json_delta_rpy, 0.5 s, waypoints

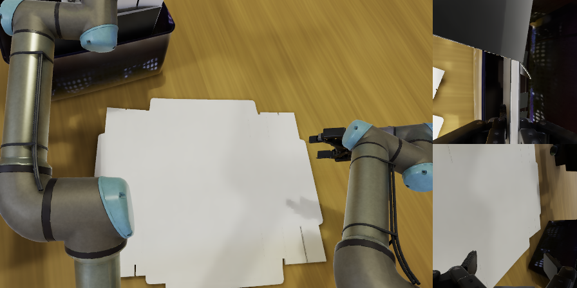R 538 -471 270, 23 74 -64, 18 61 77, 85. L 905 143 335, 39 15 -91, 85 31 42, 9. Camera 136 -5 1114, 43 -18 -88, -8 -98 16

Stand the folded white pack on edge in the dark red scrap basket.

{"right": {"rotation": {"roll": 0.0, "pitch": 0.0, "yaw": -0.1}}, "left": {"position": {"x": 5.5, "y": 2.8, "z": -17.8}, "rotation": {"roll": -0.6, "pitch": 0.9, "yaw": 0.0}, "grip": 0.00}}
